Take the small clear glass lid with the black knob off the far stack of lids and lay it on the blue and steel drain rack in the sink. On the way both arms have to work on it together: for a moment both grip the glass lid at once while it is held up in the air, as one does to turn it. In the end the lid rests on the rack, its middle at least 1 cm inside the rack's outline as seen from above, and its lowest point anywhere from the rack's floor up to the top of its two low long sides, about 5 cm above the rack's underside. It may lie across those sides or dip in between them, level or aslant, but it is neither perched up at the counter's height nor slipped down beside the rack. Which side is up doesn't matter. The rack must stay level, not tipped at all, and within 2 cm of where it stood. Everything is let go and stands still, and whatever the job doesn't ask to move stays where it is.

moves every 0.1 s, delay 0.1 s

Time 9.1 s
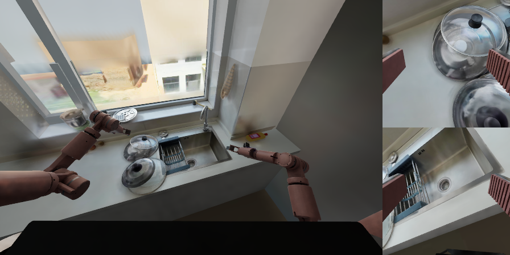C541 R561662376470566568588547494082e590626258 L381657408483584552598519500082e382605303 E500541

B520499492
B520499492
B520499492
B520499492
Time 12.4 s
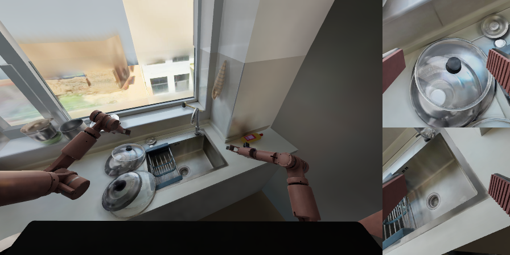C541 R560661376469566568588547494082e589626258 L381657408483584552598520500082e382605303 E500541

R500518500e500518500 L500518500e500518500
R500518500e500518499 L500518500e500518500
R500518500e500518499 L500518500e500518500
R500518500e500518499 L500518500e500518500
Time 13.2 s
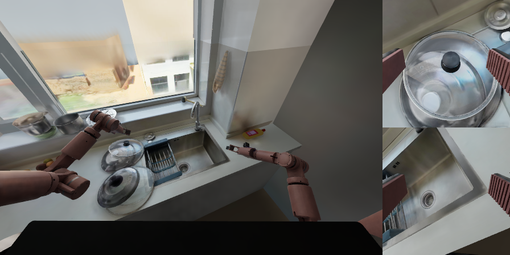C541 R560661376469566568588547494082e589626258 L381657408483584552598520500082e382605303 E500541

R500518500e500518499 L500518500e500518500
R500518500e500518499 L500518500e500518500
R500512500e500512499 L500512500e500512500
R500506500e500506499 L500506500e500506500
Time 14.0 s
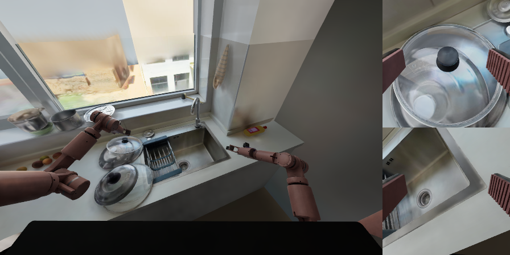C541 R560662376469566568588547494082e589626258 L381657408483584552598520500082e382605303 E500541

R500502500e500504499 L500502500e500503500
R500503500e500504500 L500503500e500504501
R500503500e499505500 L500503500e500505501
R500503500e499506500 L500503500e499505501
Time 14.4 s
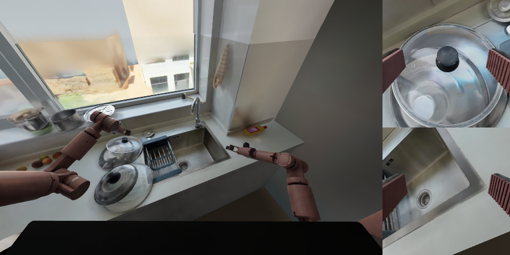C541 R560662377469566569588547494082e589626258 L381657408483584552598520500082e382605303 E500541

R500503500e500505500 L500504500e499505500
R500503500e500504499 L500502500e500503500
R500503500e500505500 L500502500e500504500
R500503500e500506500 L500503500e500505501
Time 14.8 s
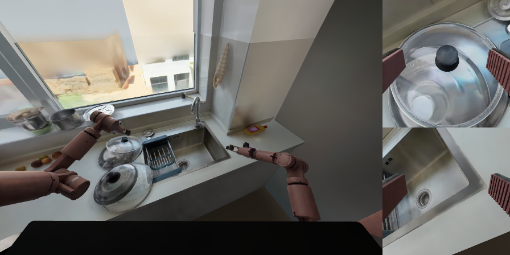C541 R560662377469566569588547494082e589626258 L381657408483584552598520500082e382605303 E500541

R500503500e500504500 L500504500e500504500
R500503500e500503499 L500503500e500503500
R500503500e500504500 L500503500e500504500
Re499504500 Le500503501
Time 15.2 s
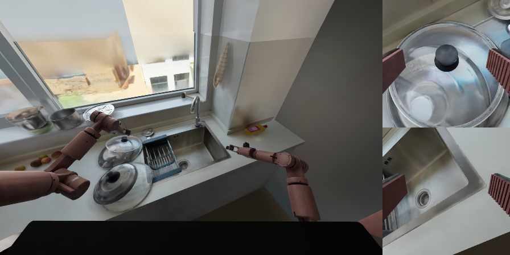C541 R560662377469566569588547494082e589626258 L381657408483584552598520500082e382605303 E500541

Re499504500 Le499503501
Re499504501 Le499503501
Re500504501 Le500503501
Re500504501 Le500503501
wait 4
L499509502
L497517504
L496521504
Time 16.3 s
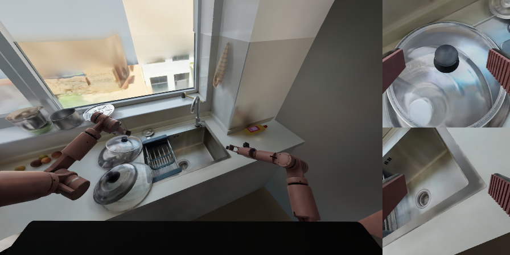C541 R560662377469566569588547494082e589626258 L381660409483583552598520500082e382606303 E500541

L496522505
L496518506500500500488
L497514506500500500488
L498512506500500500481
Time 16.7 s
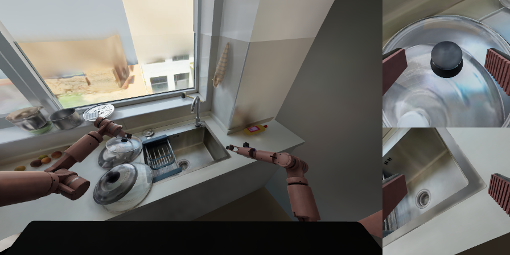C541 R560662377469566569588547494082e589626258 L379668411483584552598520500076e382605303 E500541

L498512507500500500489
L498507504500500500460
L500502501500500500460
L500500500500500500460
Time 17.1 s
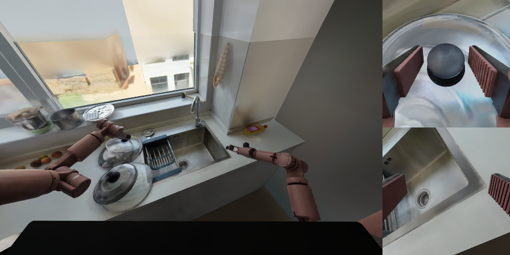C541 R560662377469566569588547494082e589626258 L378672413483584552598520500040e383604304 E500541

L500500500500500500469
L500501500500500500470
L500501500500500500470
hold
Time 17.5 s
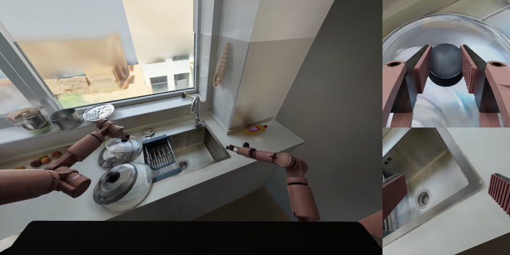C541 R560662377469566569588547494082e589626258 L378672413483584552598520500030e383604304 E500541

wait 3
R492498499499501502500 L500489499
R483496497499501505500 L500477499
R471492496498500508500 L502466499
R464490495497501510500 L503460498
R455487494497501513500 L516462497501500498490
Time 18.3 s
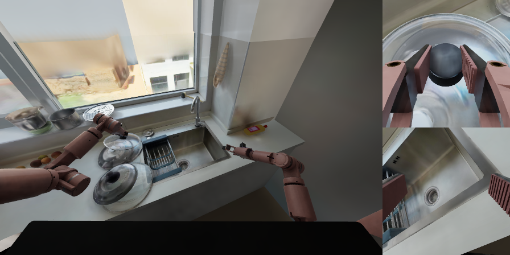C541 R552660375465565567584554492082e584625257 L379662411483584551598519500030e383604305 E500541

R449487492497501515500 L527467494501499496490
R448486492496501515500 L544479490502499493490
R448486492496501515500 L555490487502498491490
R447485493496501515500 L559495486501498490490
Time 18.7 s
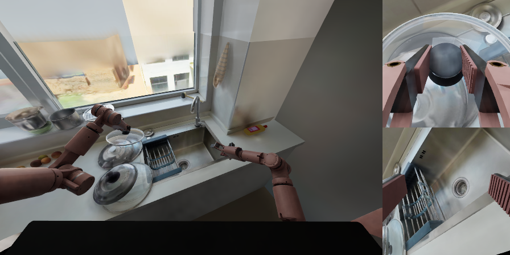C541 R531654372452559565570570487082e574622255 L392650408488584553599512503030e388604305 E500541

R447486492496501515500e489495497 L560496486502498490490
R447485492496501515500e495497497 L560496485502498491490
R448487491496500514500 L560496485501499491490
R448486492496501514500 L560496486501499491490
